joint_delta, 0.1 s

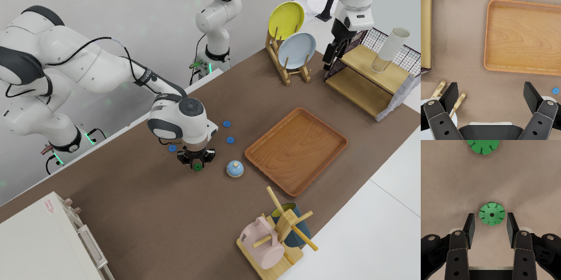R joints 21 14 14 -124 -6 138 -103, 457 -89 24, 0 0 -100, 60 80 0, 42. L joints -1 -1 -4 -100 -2 105 -6, 582 432 309, 9 -2 -100, 12 -99 3, 88. Camera 877 -376 957, -42 36 -83, 65 76 -1

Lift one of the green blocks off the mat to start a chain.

R501507499503498503502501
